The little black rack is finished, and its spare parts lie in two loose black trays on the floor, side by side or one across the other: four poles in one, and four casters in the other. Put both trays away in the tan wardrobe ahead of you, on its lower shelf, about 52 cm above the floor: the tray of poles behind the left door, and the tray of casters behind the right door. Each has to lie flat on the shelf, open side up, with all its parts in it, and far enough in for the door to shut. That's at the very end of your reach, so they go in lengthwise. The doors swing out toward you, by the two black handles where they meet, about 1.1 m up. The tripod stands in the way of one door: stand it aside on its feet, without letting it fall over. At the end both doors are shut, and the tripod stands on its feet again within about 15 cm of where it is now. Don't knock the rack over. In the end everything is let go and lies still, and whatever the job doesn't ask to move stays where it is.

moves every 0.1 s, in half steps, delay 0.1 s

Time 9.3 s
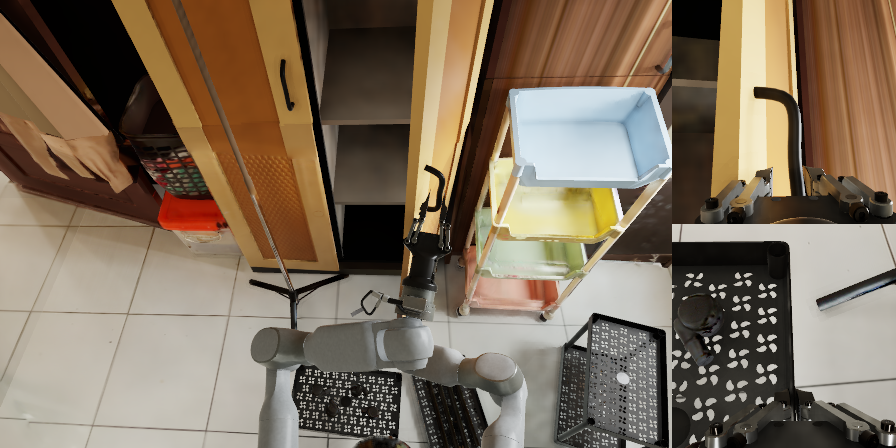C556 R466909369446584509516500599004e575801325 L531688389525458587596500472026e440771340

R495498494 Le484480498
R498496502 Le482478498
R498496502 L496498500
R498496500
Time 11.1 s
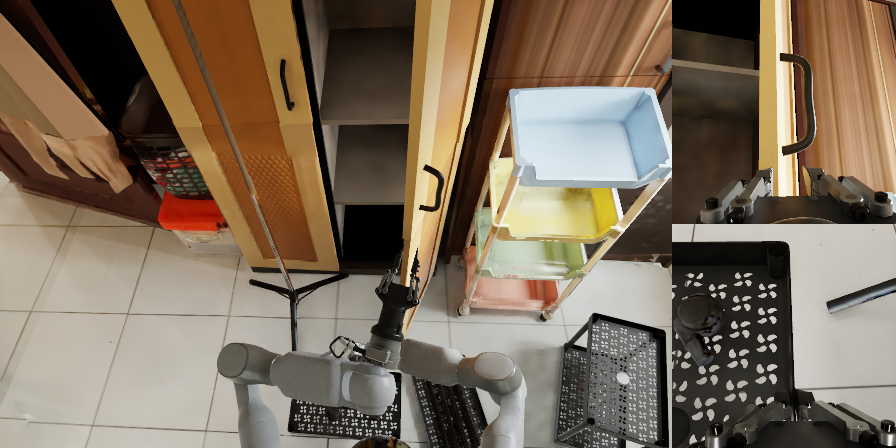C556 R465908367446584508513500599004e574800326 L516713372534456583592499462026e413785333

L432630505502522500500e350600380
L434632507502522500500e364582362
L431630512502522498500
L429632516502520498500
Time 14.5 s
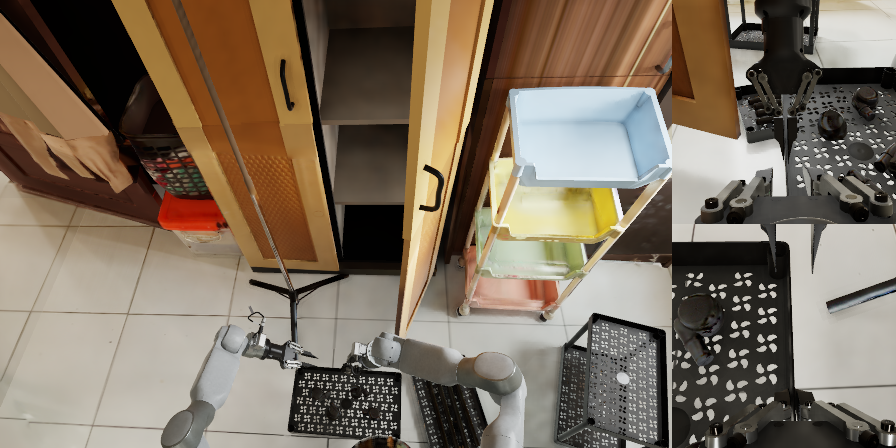C556 R465908367446584508513499599004e574800326 L448888369584553491490499401026e376813295

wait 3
L508532499
L518562500
L518574498
L508568499
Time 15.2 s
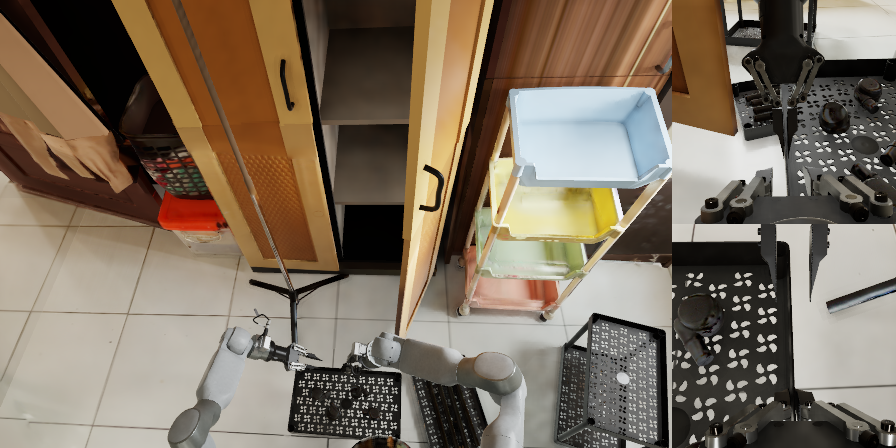C556 R465908367446584508513499599004e574800326 L451895368584553490488500401026e379816296

L498556502
L496548500
L494526503500498500474
L494510503500498500474
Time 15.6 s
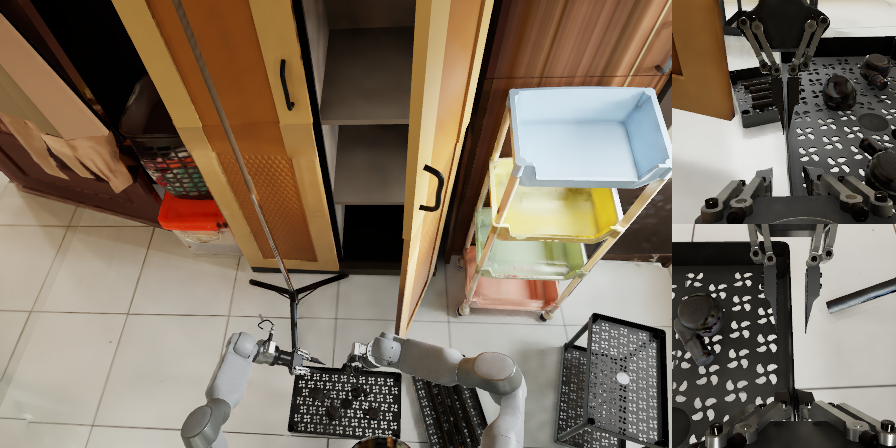C556 R465908367446584508513499599004e574800326 L452905368584553490489500401021e385820299

L496502500500500500484
hold
hold
hold
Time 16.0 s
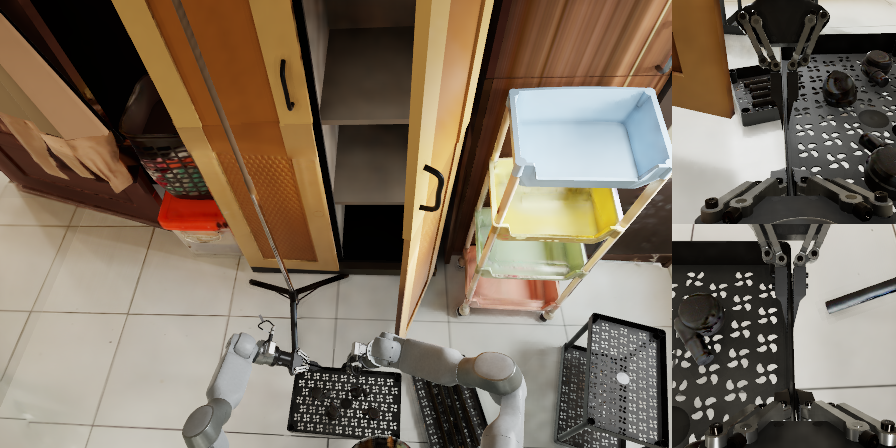C556 R465908367446584508513499599004e574800326 L452906368584553490489500401004e385821299

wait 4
R500502500500500500526
R500502500500500500526
R500502502500502500521
R500502502500502500506 L504498502
L504498502
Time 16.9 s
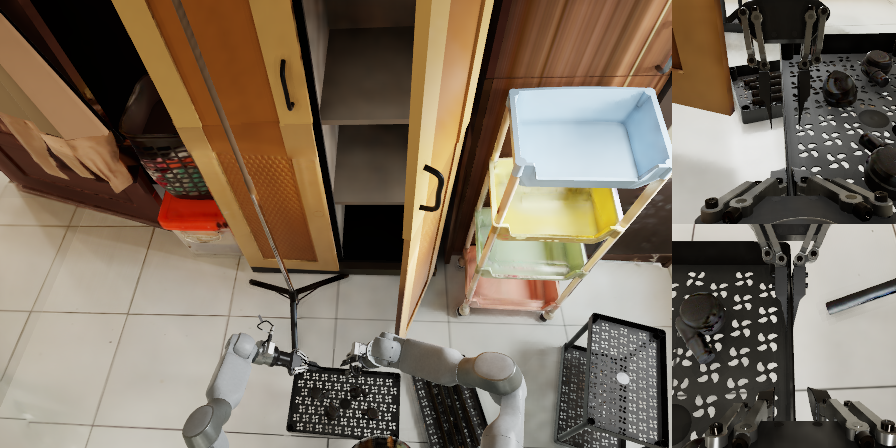C556 R465908367446584508513500599028e574800326 L451906368584553490489499401004e385821299

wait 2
R516476498
R532450497
R560424495502502502500
R579414489502506504500
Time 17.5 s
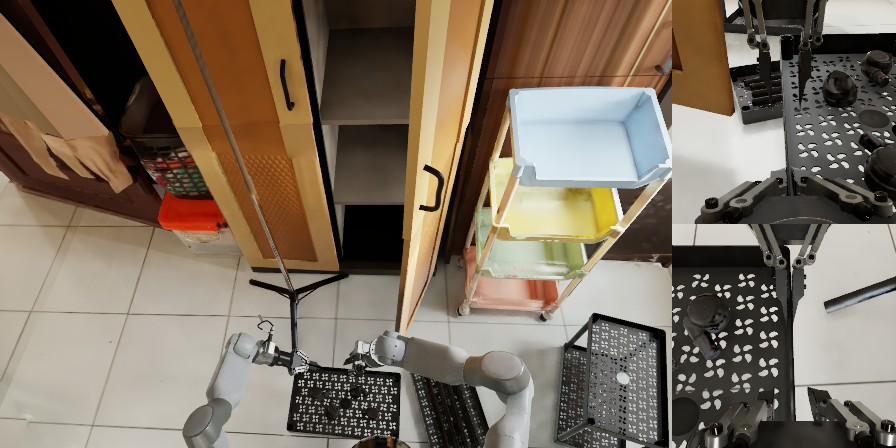C556 R469902367446584508514499599028e580797324 L451906368584553490489499401004e385821299

R604430479503514508500 L480490522500492500497
R616450471503520512500 L459482545500484500497
R627468464504524514500 L430474574500474502497
R629470466505526513500 L413470590500468502497
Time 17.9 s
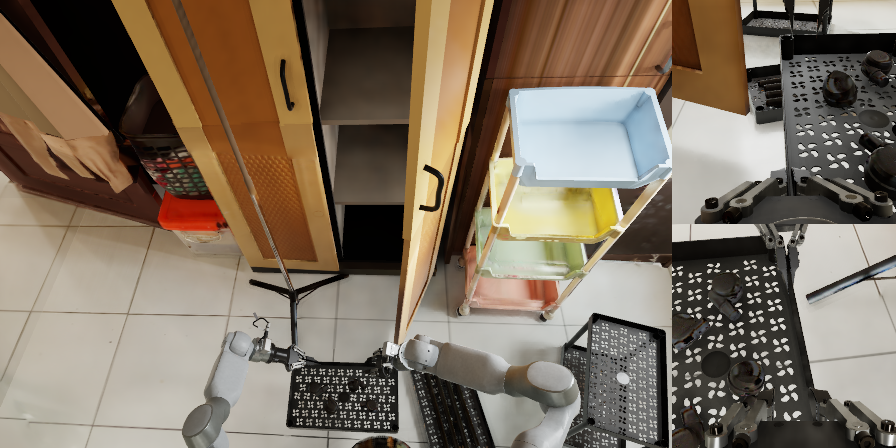C556 R489890363442580516524498597028e603789313 L447904374585553496496499400004e385820300

R631474464504526514500 L406464599500466502497
R631474462504526514500 L408462599500464502497
R633478463505526513500 L422448599500460500497
R633478461505526513500 L432434596500458500497
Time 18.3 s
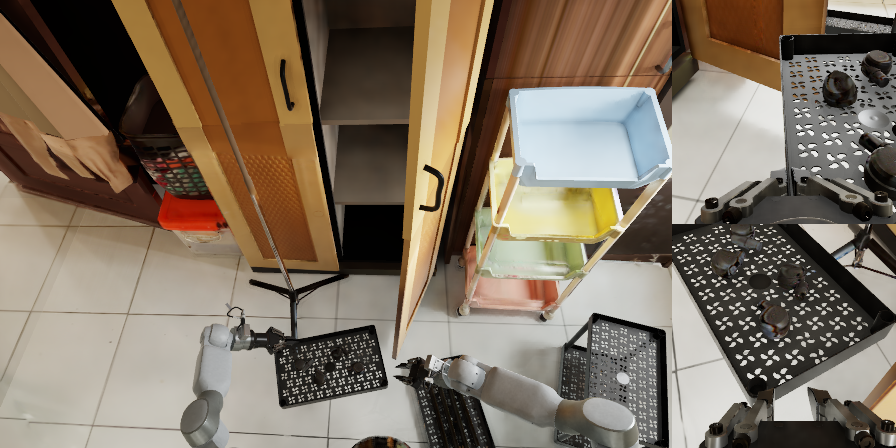C556 R513883357438573530541497591028e624786289 L430896393583553517520499402004e384816302

R635478463504526514500e559484345 L455408585502456500497
R633478463504526514500e545480344 L482390576502456500497
R626472474505526513500 L524380550502462500497
R616474475505524511500 L552374535504464500497
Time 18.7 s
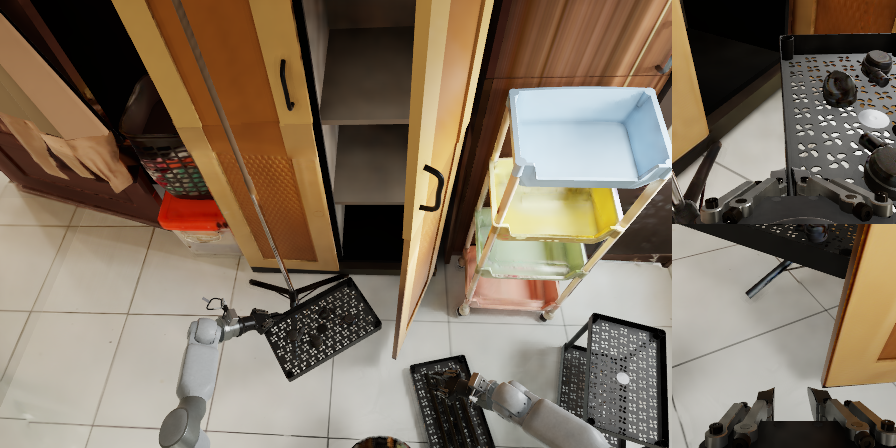C556 R538879350437565543556499583028e635782261 L421878411572554544552499415004e375809295

R586484479503518508500 L570374514504468500497
R560492481500514504500 L577374508502470500497
R525496489500506502500 L579376503502472500497
R507500493 L577374506504472500497
